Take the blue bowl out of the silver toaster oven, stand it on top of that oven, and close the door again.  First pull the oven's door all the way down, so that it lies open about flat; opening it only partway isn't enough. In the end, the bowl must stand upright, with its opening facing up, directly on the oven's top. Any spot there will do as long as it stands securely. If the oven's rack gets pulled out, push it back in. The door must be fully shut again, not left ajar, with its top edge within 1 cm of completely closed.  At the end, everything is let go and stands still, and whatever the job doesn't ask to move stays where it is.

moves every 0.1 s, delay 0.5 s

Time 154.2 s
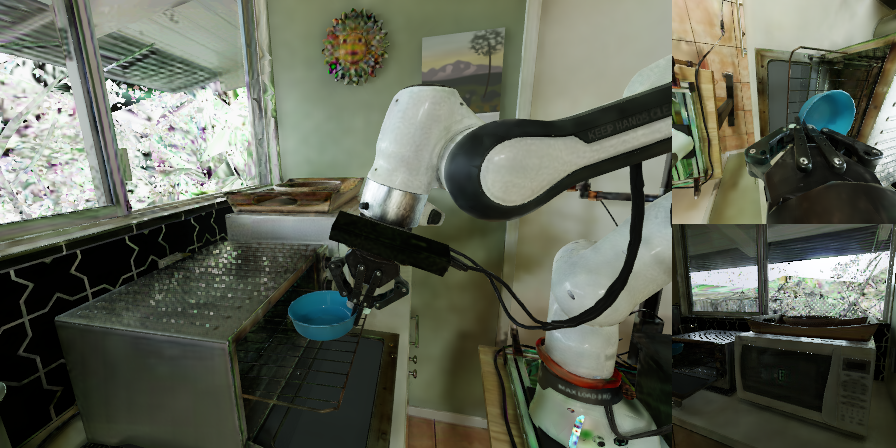C513 R504564359472596507407471523004e641493343

R504495499
R503496499
R502498500
hold
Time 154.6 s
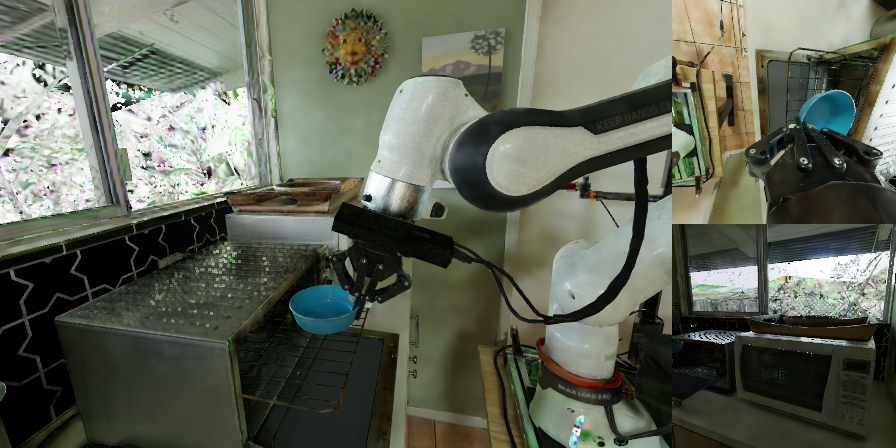C513 R504562359472596507407471523004e643494343

hold
hold
hold
hold
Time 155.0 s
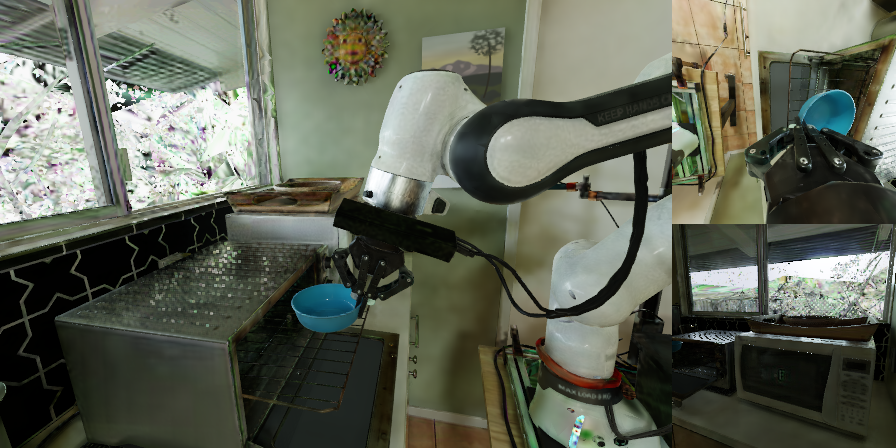C513 R505561358473596506407472523004e643494343

R499489500
R498477500
R495459501
R491446501
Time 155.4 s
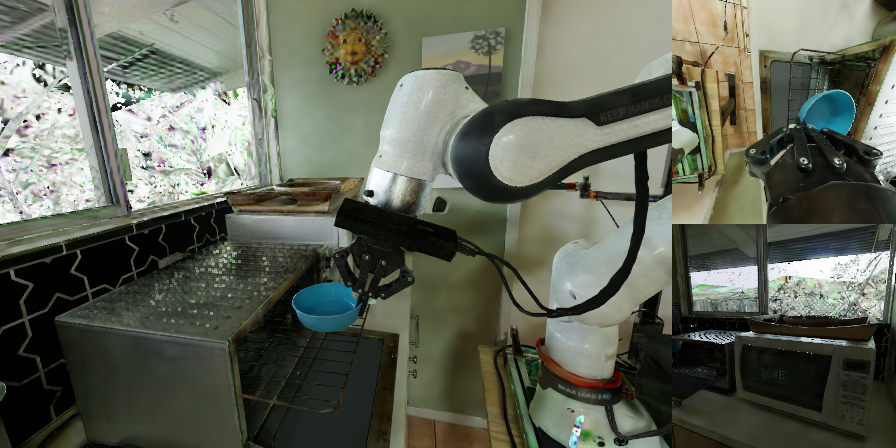C513 R505561358473596507407472523004e643494343

R481448504499502499497
R472456507
R455474512499502498497
R440488515498502497497
R429499517497502497497
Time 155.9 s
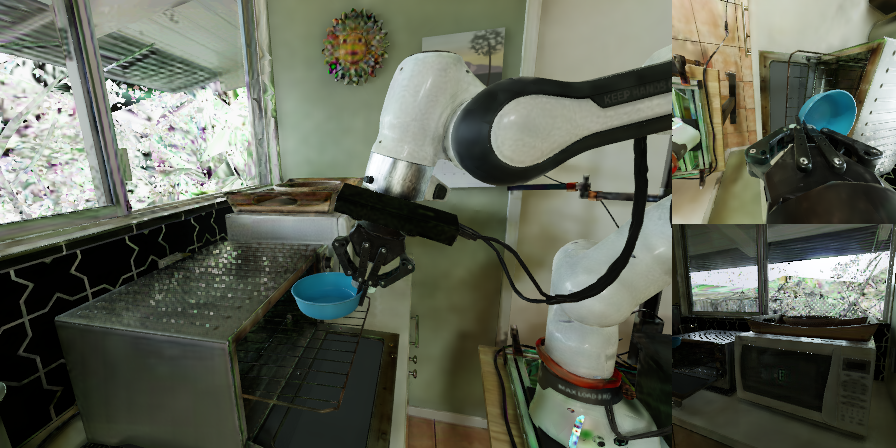C513 R505554359473596507406472522003e643493344

R420504517496501497497
R415504517496501499497
R413503515495500499497
R418501512494500500497
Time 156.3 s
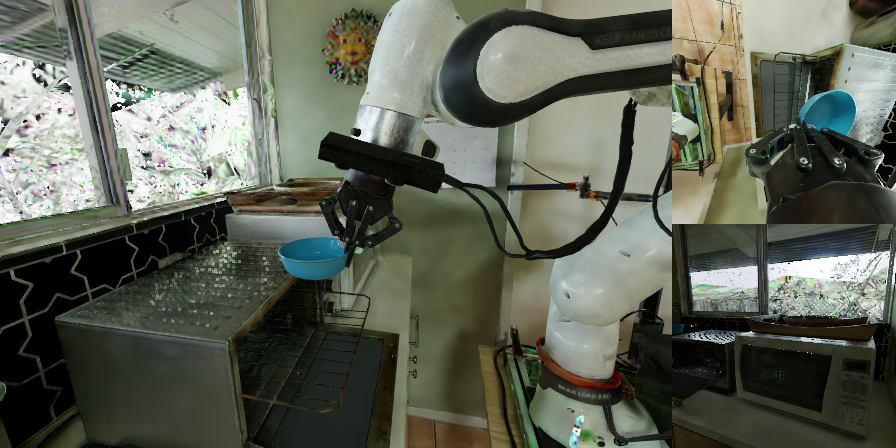C513 R499540362472596509407471522003e637491345

R422499508493500501497
R436500503493500502497
R448501498492500502497
R463506493492500503497
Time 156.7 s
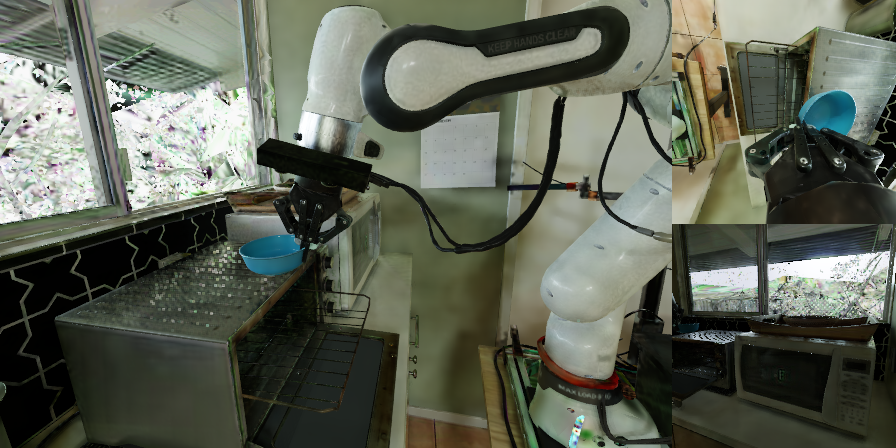C513 R483541368476596511406474522003e620484351

R474511489492500502497
R484515488494500502497
R488516487495500503497
R491511487496500503497
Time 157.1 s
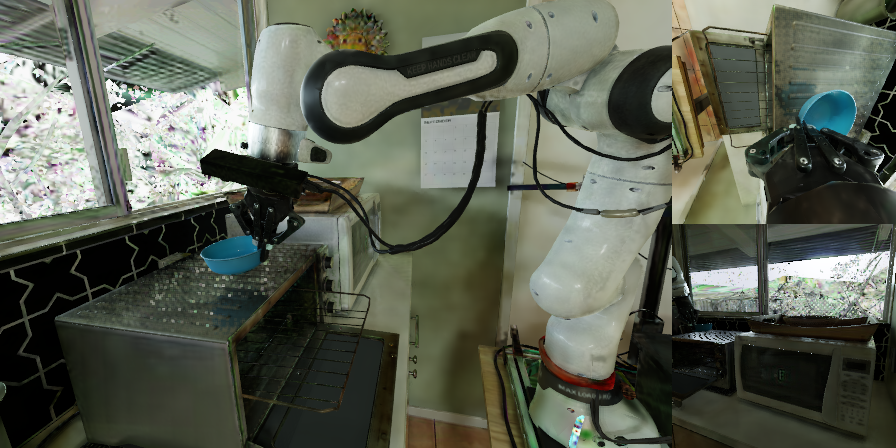C513 R463543376478597513406475522003e599481370

R493508488498500503497
R494506488498500503497
R494505489498500503497
R495504489498501503497
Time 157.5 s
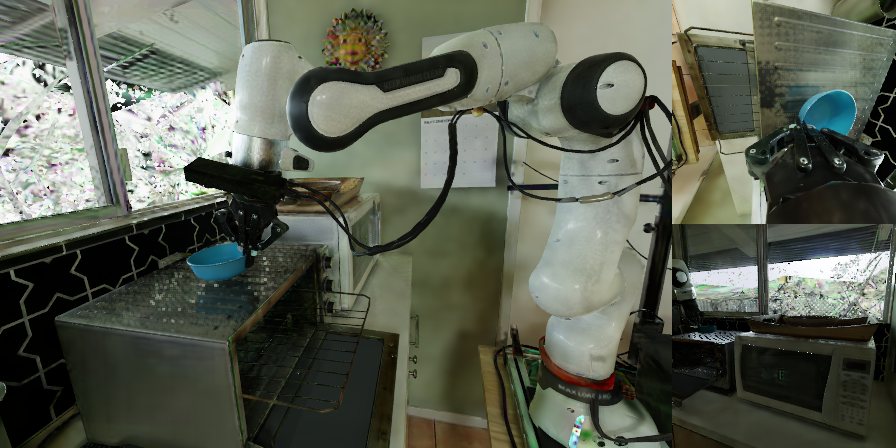C513 R457547377478597509406477523003e592482382

R495504490498501502497
R496504491498501502537
R497503494499500501537
R498502497499500501534
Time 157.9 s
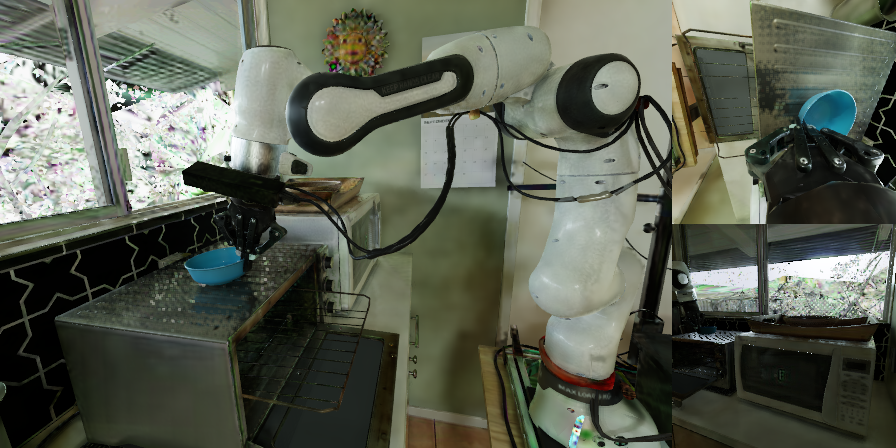C513 R456548377478597507405477523003e591482384

R499501499500500500524
R500501500500500500515
R500500500500500500505
hold
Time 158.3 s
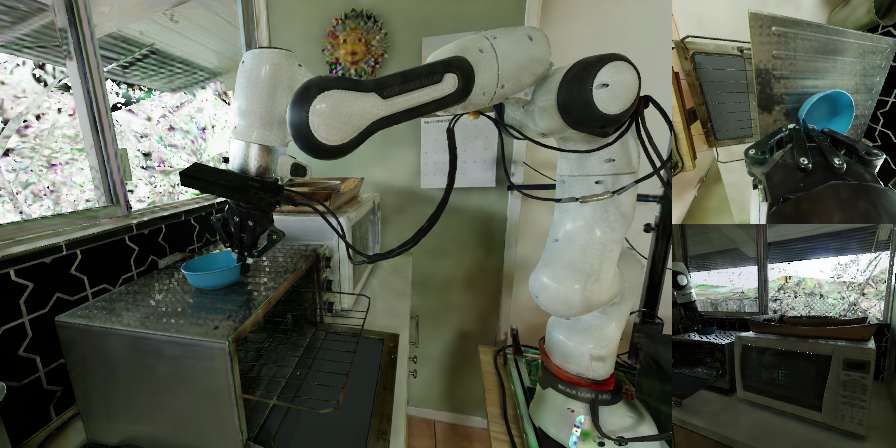C513 R455549374476597507406475524011e591482384

hold
R503488500
R506476499
R515468495
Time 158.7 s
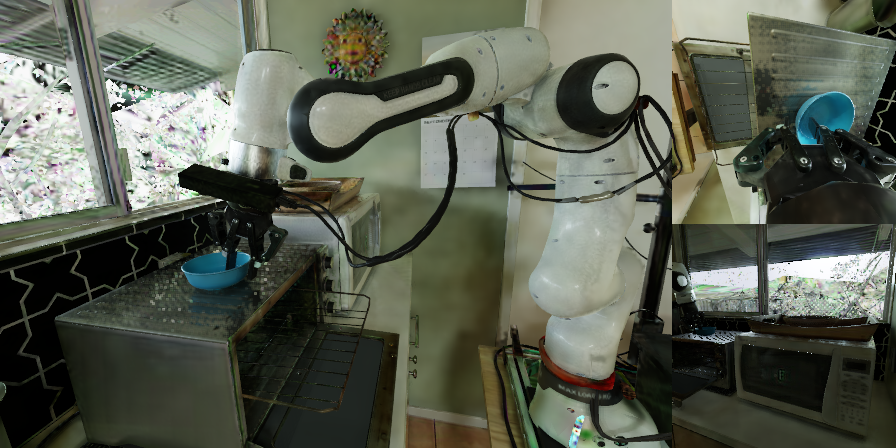C513 R455549374476597506406475524040e591482384

R524463493501500501500
R542470488503499503500
R556479483506499506500
R573489478509500509500
R584494475511501513500
R590498475511501516500
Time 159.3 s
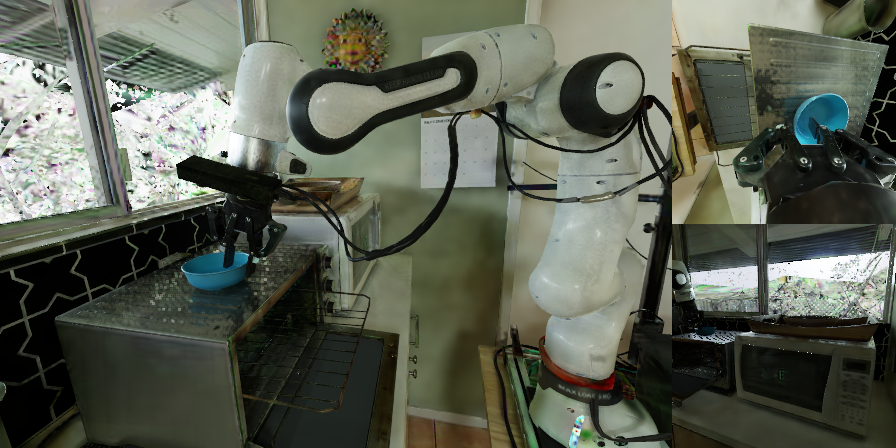C513 R455545372474597504407474525040e593482381

R592501478511501517500
R586513484510501518460
R579525488508501518460
R565544496507501517463
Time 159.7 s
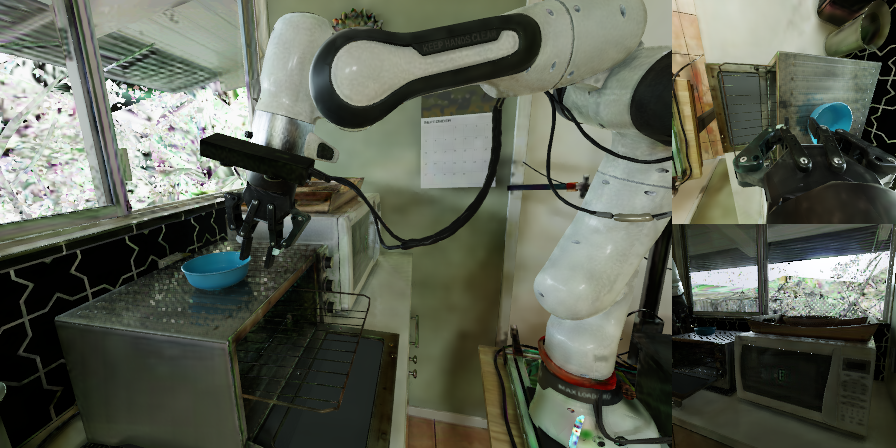C513 R465540364472596501407473525040e604481365

R553557502506502516473
R540566507506502515484
R531570509505503514494
R522563510505503512500
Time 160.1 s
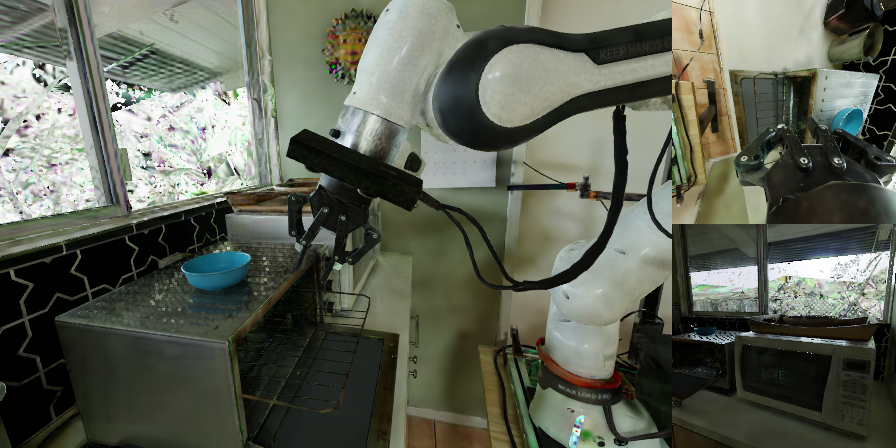C513 R491542350458590508412457522032e638491345

R516555510504502510500
R508547508502502507500
R503543506500501504500
R496536504
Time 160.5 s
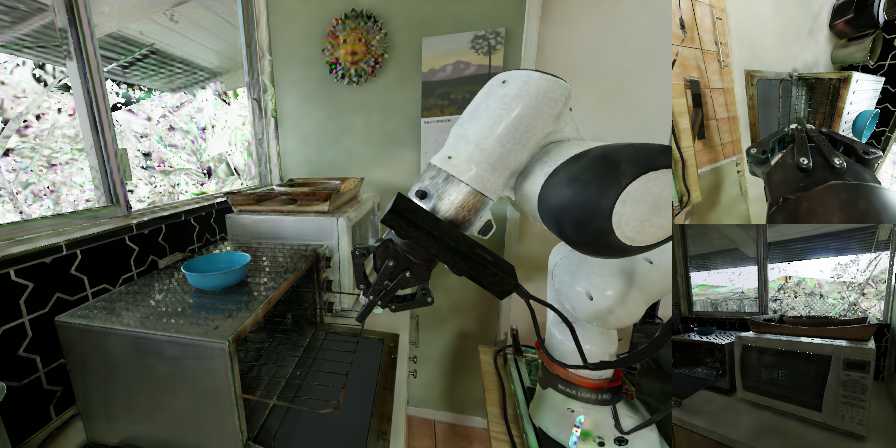C513 R506559346446583512419444519000e660505341

R490531502
R480521503498500500500e461476488
R471513505e454476485
R465507506499500500500
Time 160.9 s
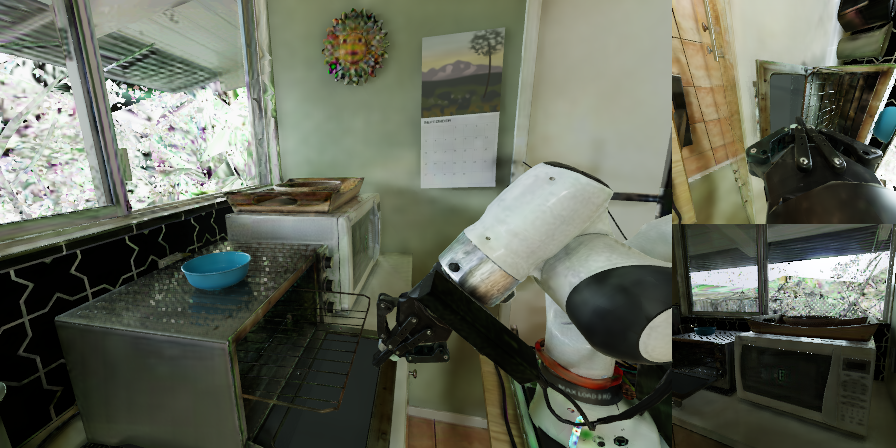C513 R510577348438577516425436518000e666510342

R461502504
R453501503500498501500
R446501504500497503500
R439501506500497504500
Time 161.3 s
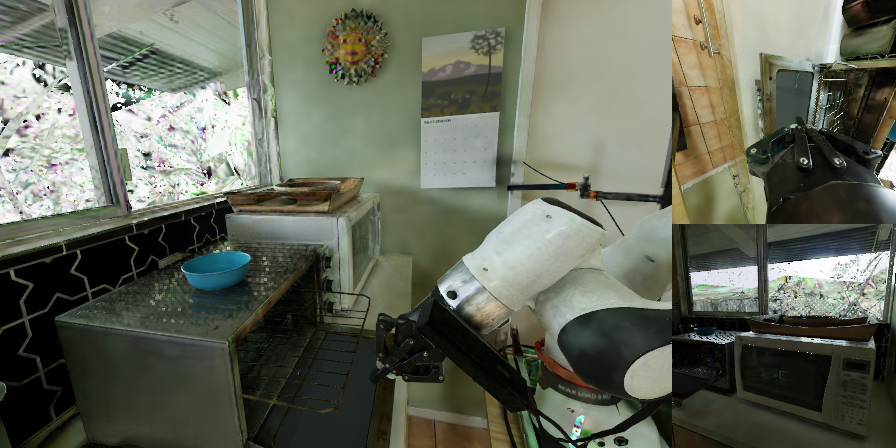C513 R509585350436575517427434519000e660506340

R433499508500498505500
R434497508499498505500
R437495507499498505500
R447493505499497504500
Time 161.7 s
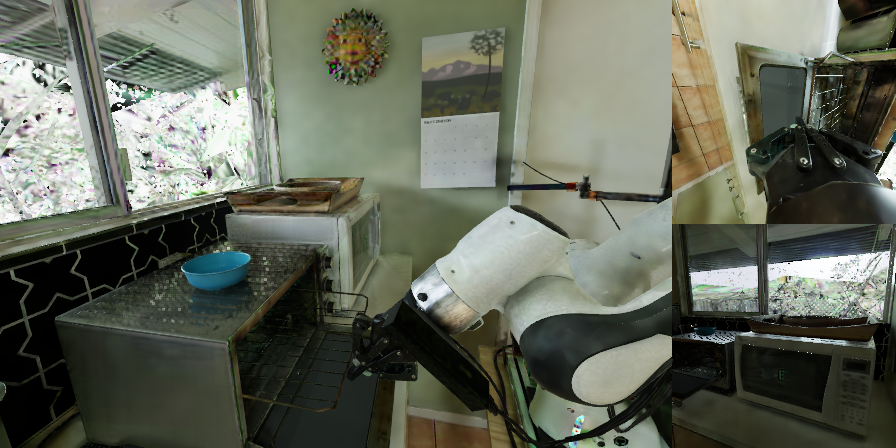C513 R501585353435574519429433519000e649501336

R455492503499497503500
R461490501500497502500
R464490501500497501500
R472489499501497501500
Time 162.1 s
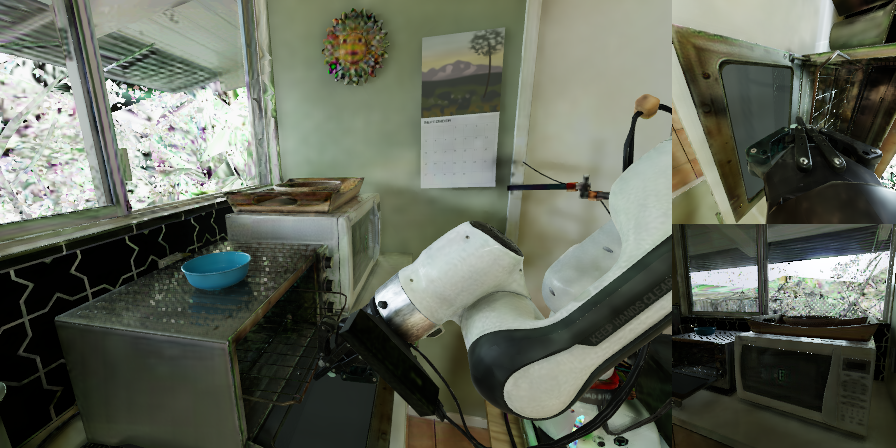C513 R485588357432570520432429518000e626494335

R478489498501497502500
R483489497501497502500
R486489496501497502500
R486489496501497502500
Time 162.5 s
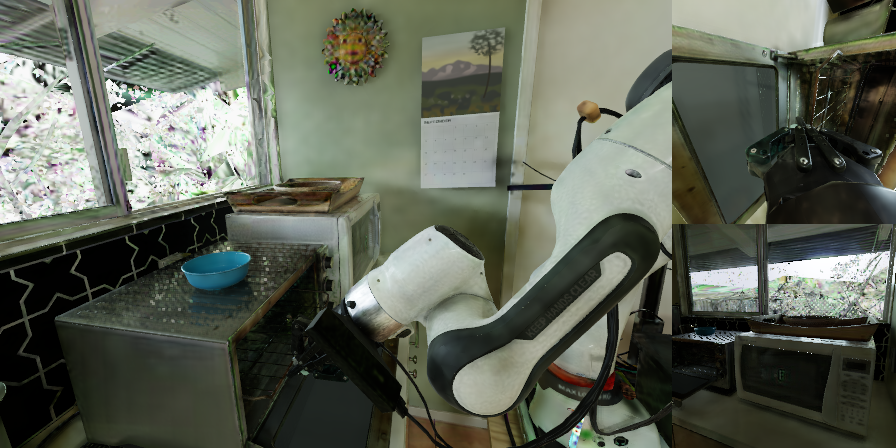C513 R475588360430569519433428519000e613491338

R487489497502497502500
R488489497
R490490498
R492491499
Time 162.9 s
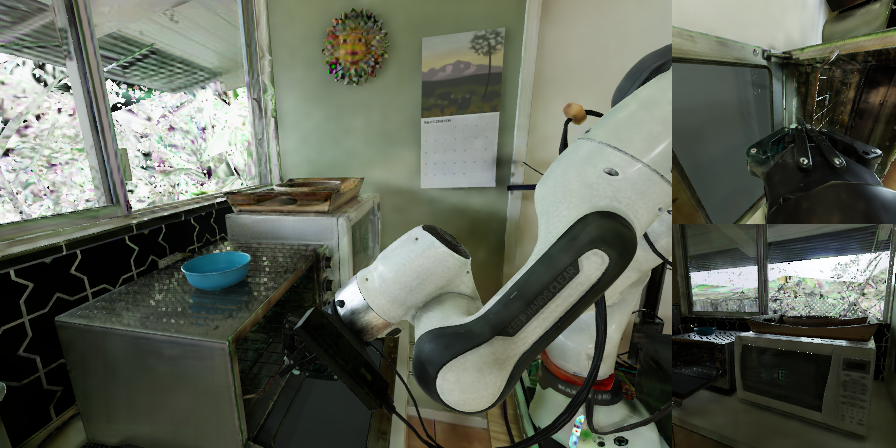C513 R472589360430569519433428519000e609491339

R495494500
R498497501
hold
hold
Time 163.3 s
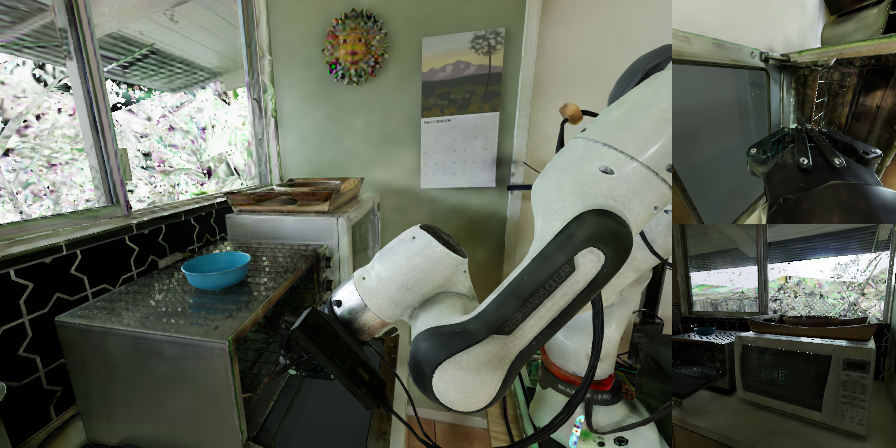C513 R470588359430569518433427517000e608491339

hold
hold
hold
hold
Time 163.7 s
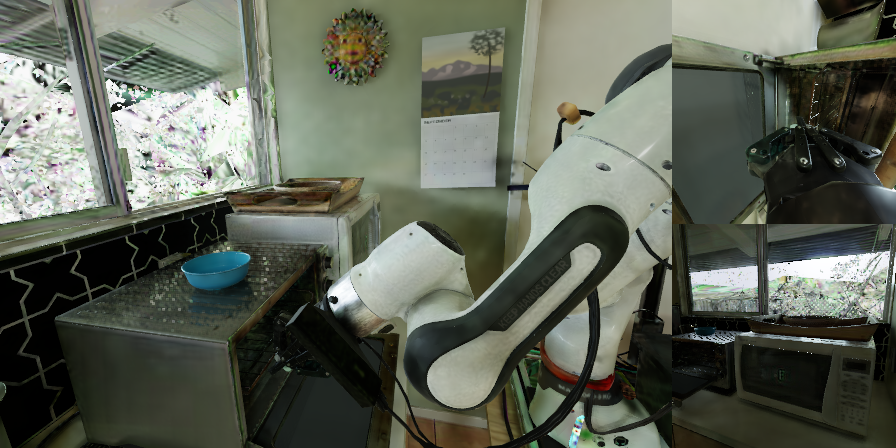C513 R468586359429568518434427516000e608490339

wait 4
R511498499500501499500
R522496496500501498500
R540496492499501496540
R556498490500501495540
R574508490500502493540
R586516492501503492540
R591519497501504492537
R591518501501505492528
R582521507501506494518
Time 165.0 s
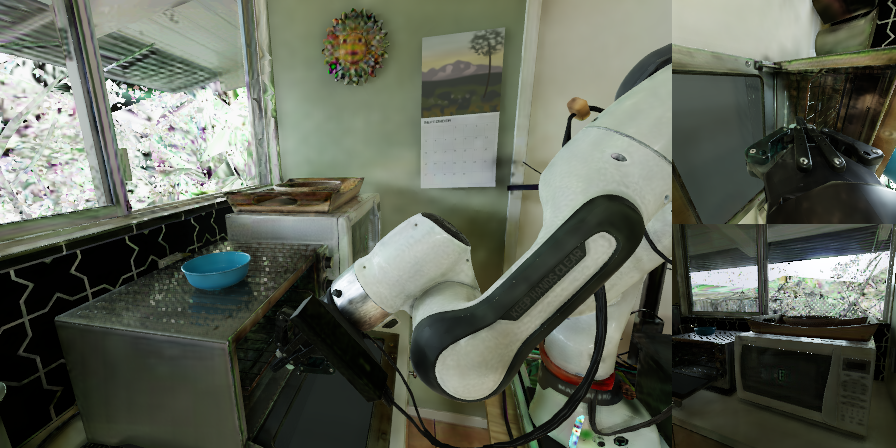C513 R471583356429569515433427517008e614490340

R573524511500507496508
R559528516500508497500
R548532518500508498500e544528502
R534527520500507498500e529521499
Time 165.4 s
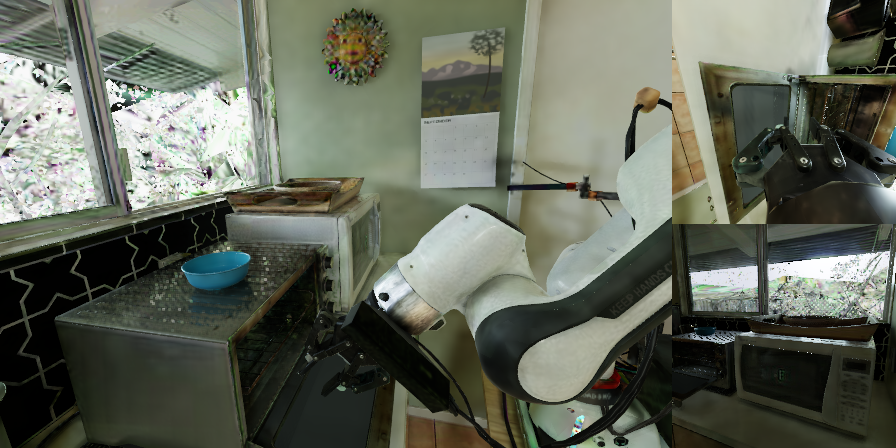C513 R489584348433574512428432515047e634494339

R524521521500507498500
R517515521499507498500
R515512519499506497500
R515513518499506497500
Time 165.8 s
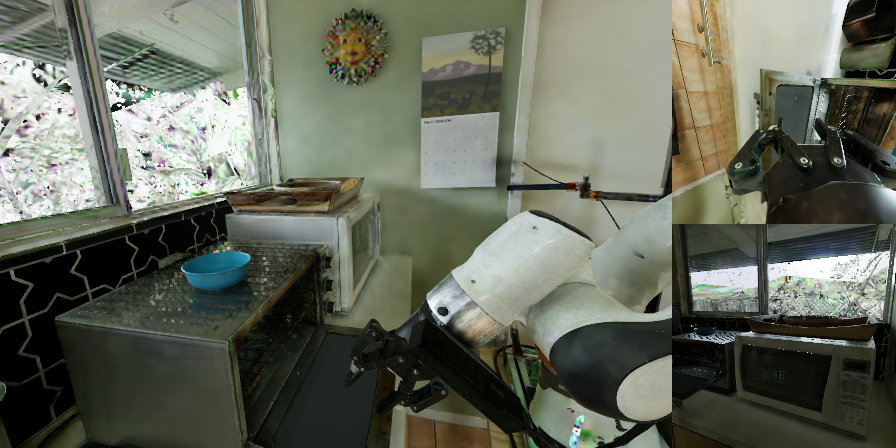C513 R506588344435575512426434514061e653501339

R515513518499506497500
R513510516499505498500
R510506510500503499500
R506503504
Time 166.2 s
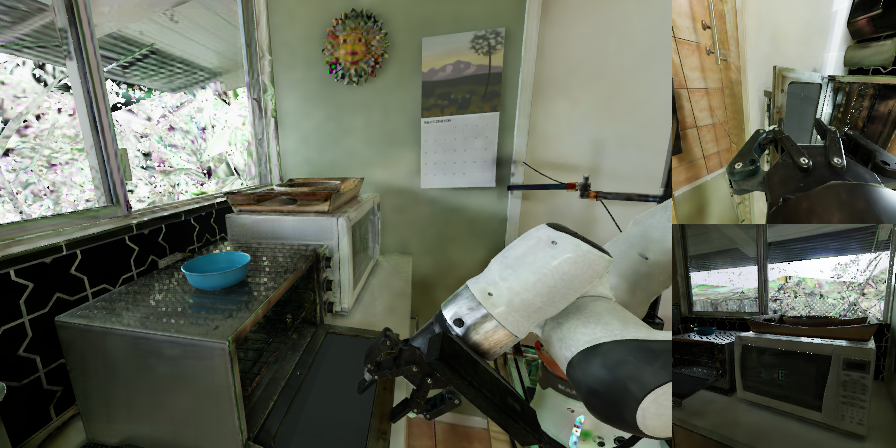C513 R509591344435575513427434514061e657504339

R503501500
hold
hold
hold
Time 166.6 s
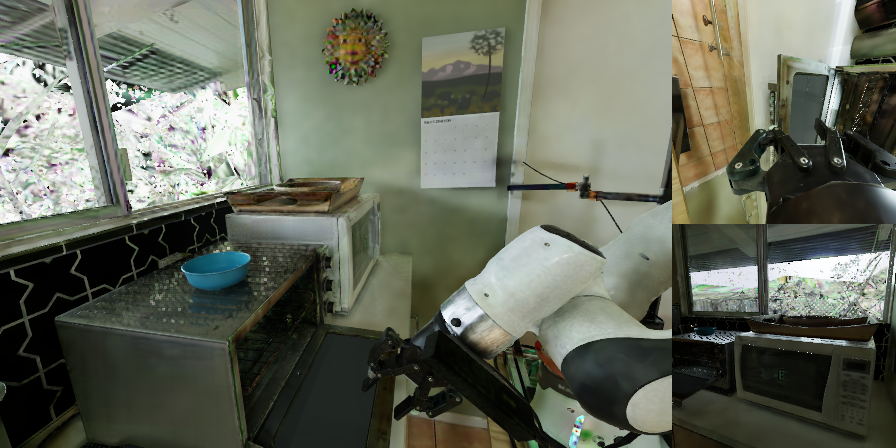C513 R512594348438577515425436518061e658505339

hold
hold
hold
hold
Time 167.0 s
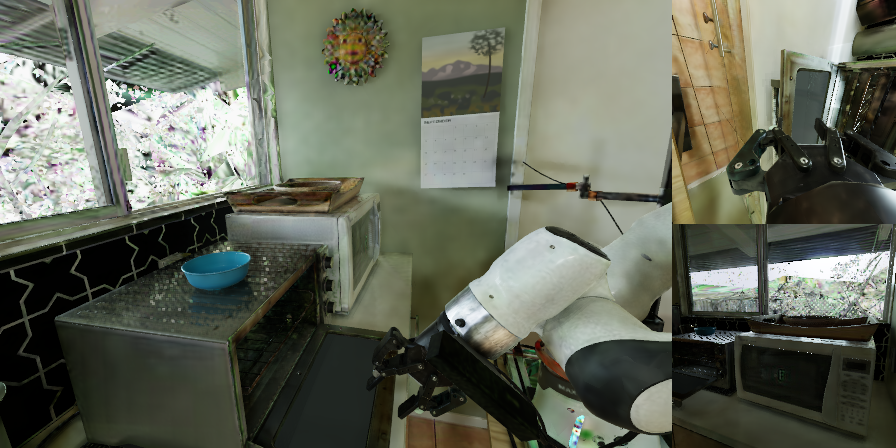C513 R513594349438576516426436519061e660507339

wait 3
R498508499
R497516499
R493520500
R490521500
R487518500
R485516499
R483513498
R483512498
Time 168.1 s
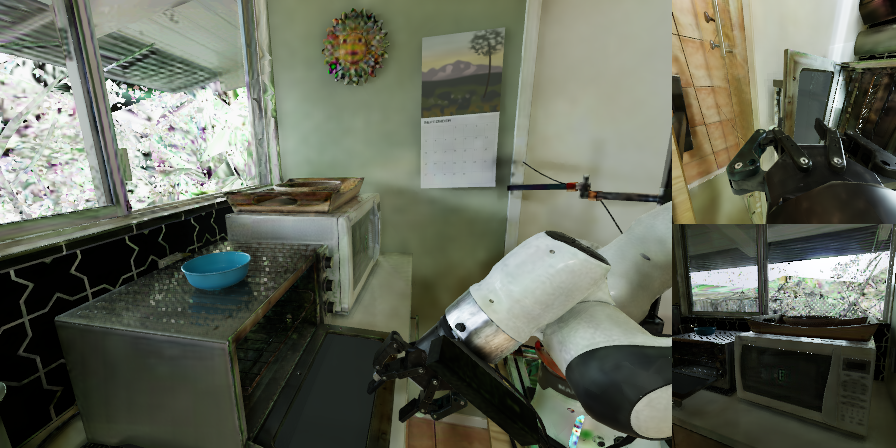C513 R513596349438577516426436519061e659506339

R487508496
R490504495
R493490494499497501500
R494477494500497501500
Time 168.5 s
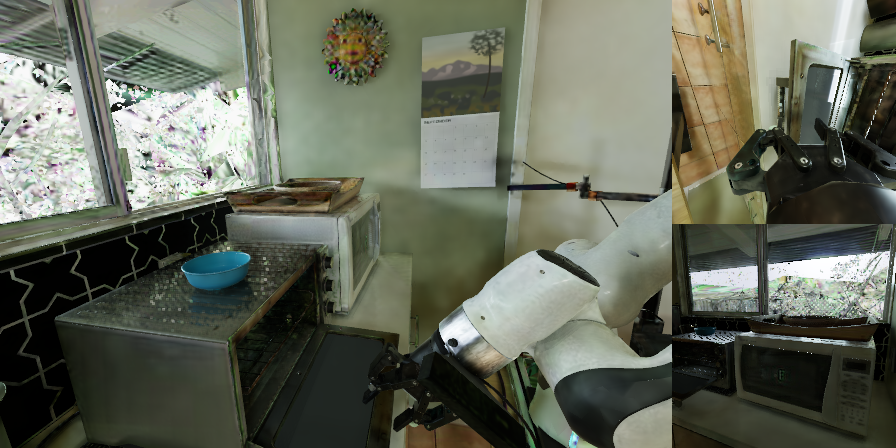C513 R512601351438576518426435519061e650501337

R494465496500497502500e544528491
R495456497501497502500e554537489
R492445498502497503500
R489436499503497504500
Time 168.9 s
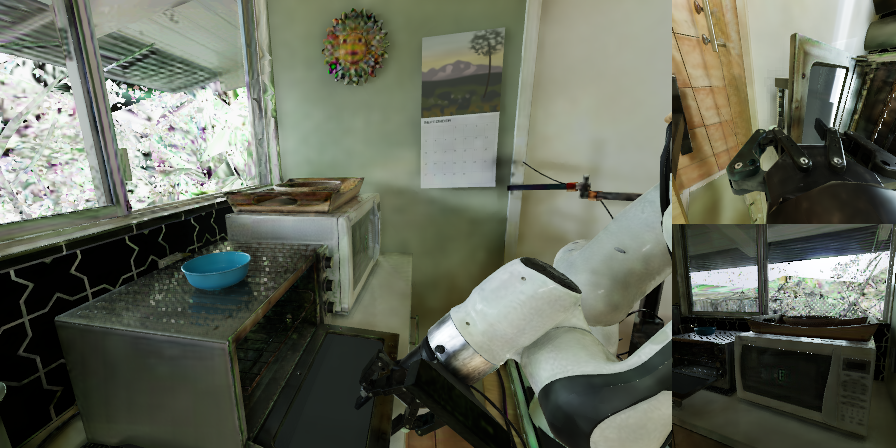C513 R509605351439577517425437520061e640496337

R479434502504498504500
R471435505504498504500
R466439508503499503500
R463443511503499501500
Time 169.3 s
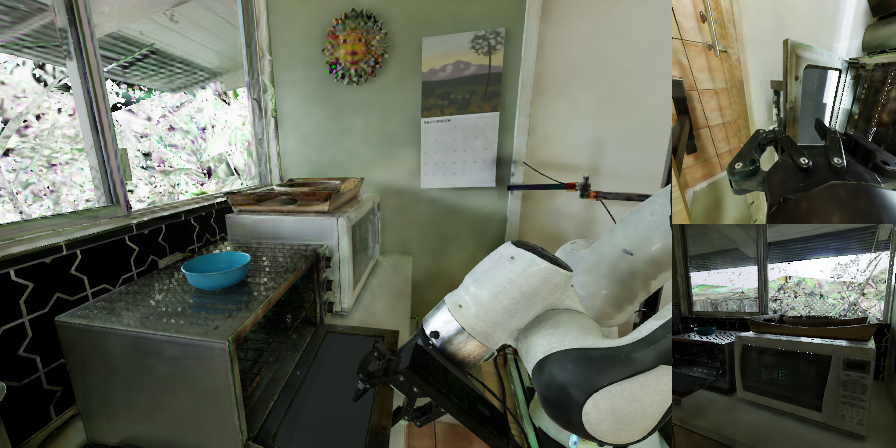C513 R508600351441579515424439522061e645499337

R461447513
R460449513502499498500
R458453513501499497500
R455457512501498495500
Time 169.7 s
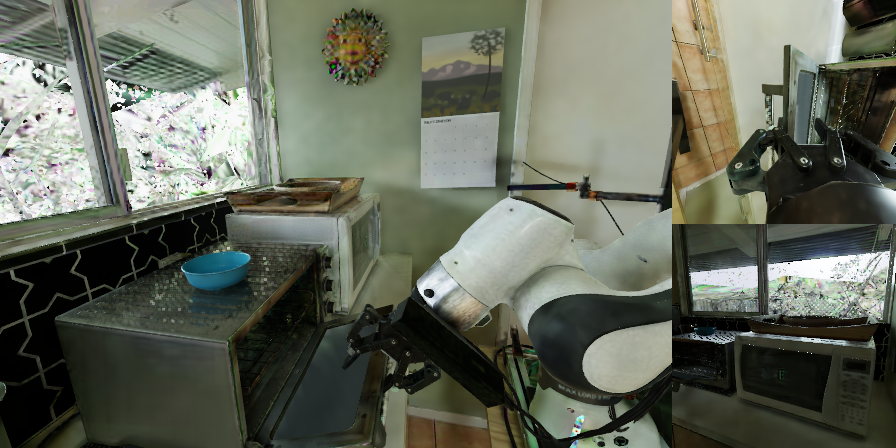C513 R504585350438577514425437521061e655507334

R452465512500498494500
R450470512499498494500
R454478511499497494500
R459485509499497494500
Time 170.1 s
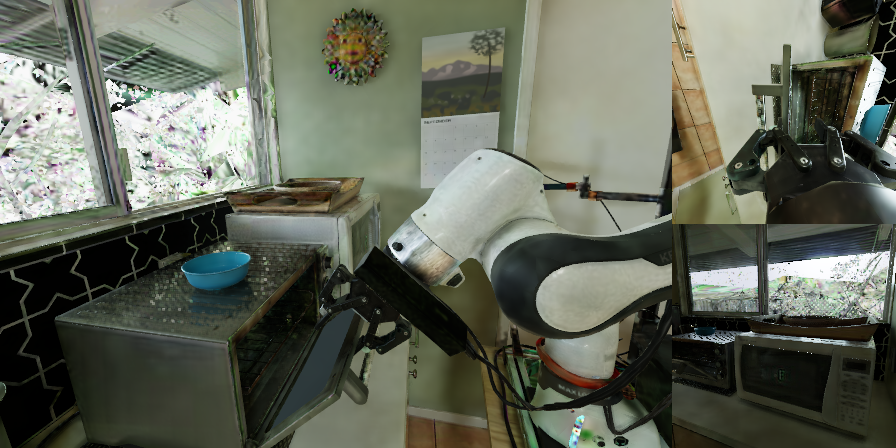C513 R493568354437576516426435521061e648506330

R465491506499497494500
R469494504499497495500
R479497501500497496500
R487499499500498497500
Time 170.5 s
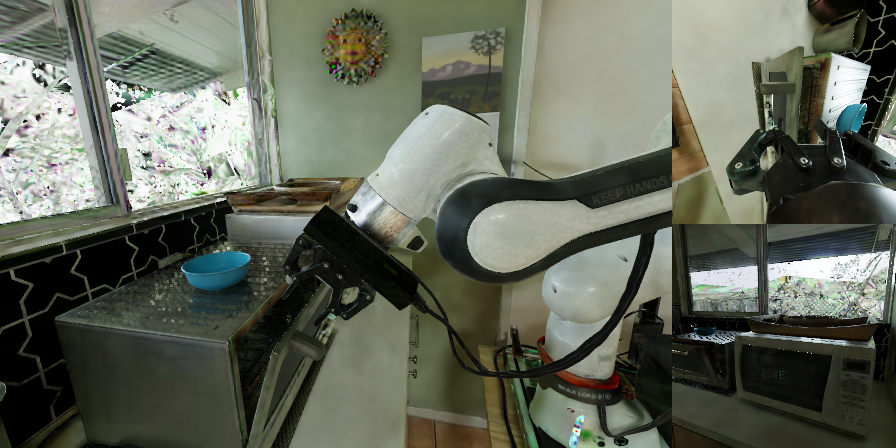C513 R480557357440578517425438521061e636502328

R494500498500498497500
R497499498501498498500
R497498500
R497498501
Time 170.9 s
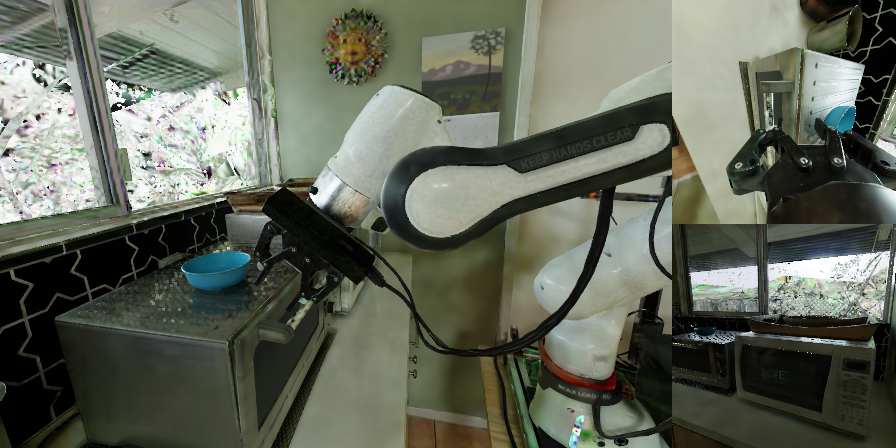C513 R470553360442580515423441522061e625497330

R497499502
R498499502
R498499501
R499500500
